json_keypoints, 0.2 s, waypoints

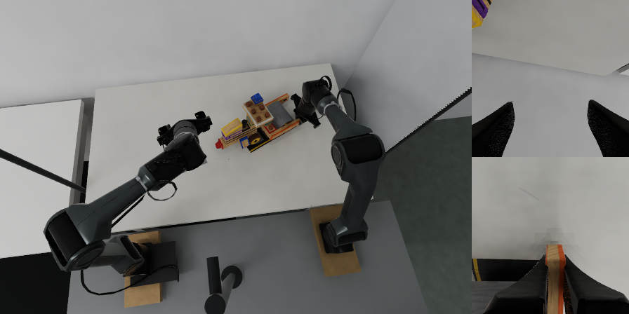R 424 -278 37, 2 3 -100, -90 -44 -3, 16. L 328 120 264, 71 17 -68, -29 95 -7, 81. Camera -46 -5 908, 37 -2 -93, -9 -100 -2
{"right": {"points": [421.5, -281.2, 156.6, 439.9, -270.1, 37.2, 408.1, -285.8, 36.1]}, "left": {"points": [241.9, 99.1, 345.3, 313.0, 167.6, 260.5, 342.4, 71.5, 267.4]}}

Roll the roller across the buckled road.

{"right": {"points": [427.2, -297.0, 157.7, 438.8, -289.7, 38.0, 420.8, -298.4, 37.4]}, "left": {"points": [241.8, 99.2, 345.3, 312.8, 167.7, 260.5, 342.3, 71.6, 267.3]}}
